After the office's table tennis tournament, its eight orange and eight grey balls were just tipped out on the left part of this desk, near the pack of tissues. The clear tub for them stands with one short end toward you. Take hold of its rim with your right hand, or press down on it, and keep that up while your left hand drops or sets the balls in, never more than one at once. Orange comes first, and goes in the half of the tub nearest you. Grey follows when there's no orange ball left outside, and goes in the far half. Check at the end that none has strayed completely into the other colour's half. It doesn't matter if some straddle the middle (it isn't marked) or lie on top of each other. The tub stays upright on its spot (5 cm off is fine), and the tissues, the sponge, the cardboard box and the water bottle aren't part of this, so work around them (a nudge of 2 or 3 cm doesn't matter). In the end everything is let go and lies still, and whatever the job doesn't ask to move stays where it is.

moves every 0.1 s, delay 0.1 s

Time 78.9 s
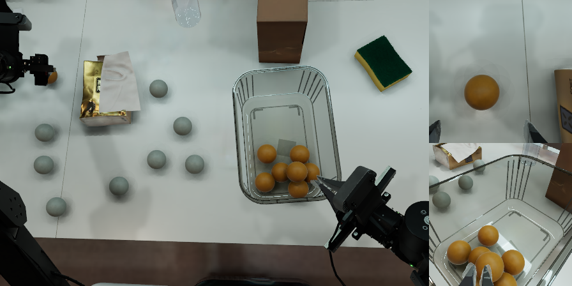C574 R530683281430536562565498576006 L389697346505592538600499491058

R505520494492502496500 L494505503500497501500
R506520495493502496500 L496503501
R506520495493502496500 L496502501
R505520495493502496500 L497502500
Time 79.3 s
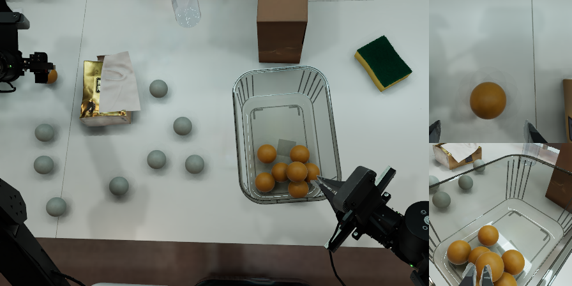C574 R530683281430536562565498576006 L388698347504592539600499494058

R505521495492502496500 L497503499
R506521495492502496500 L498502499
R506520495492502496500 L498502500
R505520494492502496500
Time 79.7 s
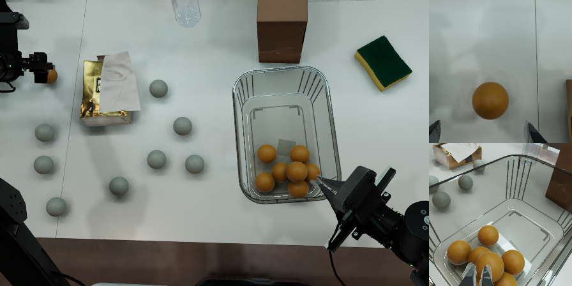C574 R530683281430536562565498576006 L387698347503592539600499494058

R505520494493501496500
R506520495493502496500
R505520494493502496500
R505520494493501496500 L500508502
R506521495493502496500 L500518505501499500500
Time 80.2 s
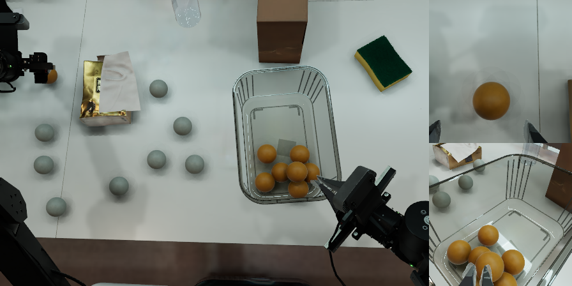C574 R530683281430537562565498576006 L387699347502592539600500495058

R505520495493502496500 L500524507
R505521494492501496500 L501524508
R506521495492502496500 L501518507
R505520494492502496500 L501515506
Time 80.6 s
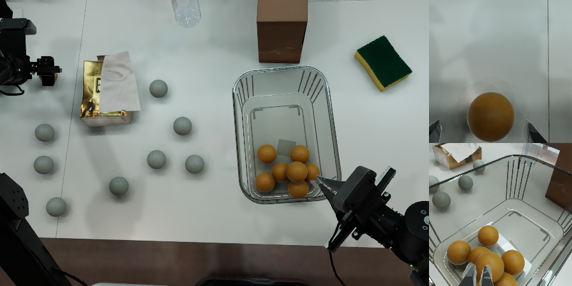C574 R530683281430536562565498576006 L387707349502592539600499496058

R505520494493502496500 L501512504
R506520495493502496500 L502510503
R506520495492502496500 L502506502500501500467
R505520495492502496500 L501503502500501500467
